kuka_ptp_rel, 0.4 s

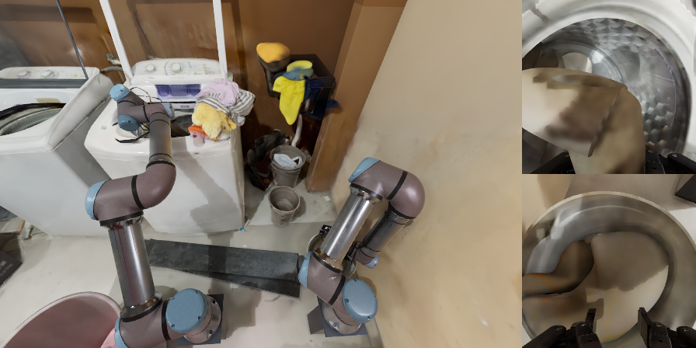R joints 50 -40 141 -191 -90 -59, 353 -400 243, 0 0 -100, -35 94 0, 49. L joints 104 -42 33 -102 -112 130, 849 530 775, 41 -28 -87, 76 -42 50, 38. Camera -122 58 1420, 68 -4 -73, -5 -100 1

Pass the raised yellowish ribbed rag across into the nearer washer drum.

R: GRIP(50.4)
L: PTP_REL {A1 -0.03, A2 0.14, A3 0.05, A4 0.01, A5 0.06, A6 0.04}
L: GRIP(0.0)
